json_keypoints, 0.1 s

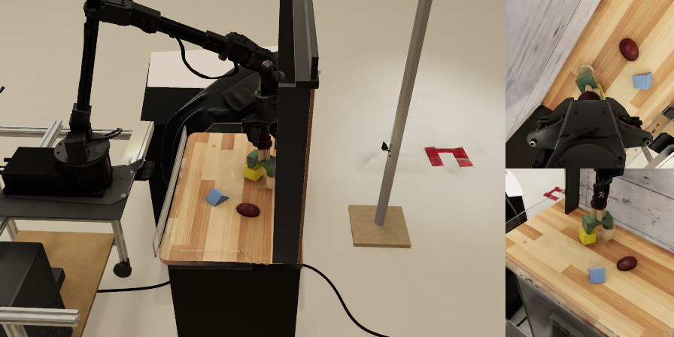R 343 56 112, 1 1 -100, -84 -54 -1, 42. Camera 354 -801 712, -3 78 -62, 100 4 0
{"arm": {"points": [342.1, 54.7, 232.2, 369.6, 72.5, 112.6, 317.1, 39.1, 111.7]}}

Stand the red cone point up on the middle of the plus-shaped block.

{"arm": {"points": [342.1, 54.7, 232.2, 370.2, 72.9, 112.6, 316.5, 38.7, 111.7]}}
